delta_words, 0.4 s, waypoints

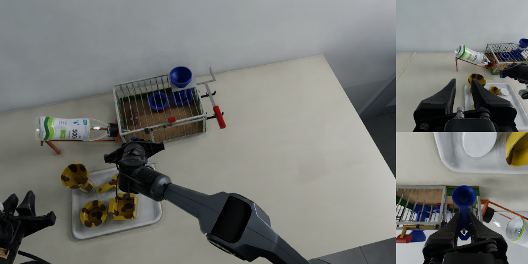R -187 769 367, -16 72 68, -97 0 -24, 18. L -379 605 159, -18 46 87, 98 2 19, 30. Camera 864, 0 88 47, 100 0 0

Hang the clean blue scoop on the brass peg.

R down 1 away 4 tipaway 0 close 16 L right 0 tipaway 0 open 1
